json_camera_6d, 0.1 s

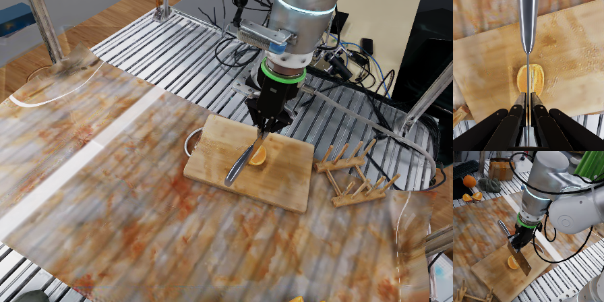R 91 -45 749, -12 62 77, -85 -46 24, 5. Camera 693, 12 -60 -79
{"arm": {"position": [0.091, -0.045, 0.749], "rotation": [-0.507, 0.632, -0.586, -0.854, -0.460, 0.243], "gripper": 0.005}}

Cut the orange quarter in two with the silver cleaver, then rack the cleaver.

{"arm": {"position": [0.089, -0.039, 0.771], "rotation": [-0.513, 0.635, -0.577, -0.851, -0.463, 0.247], "gripper": 0.000}}
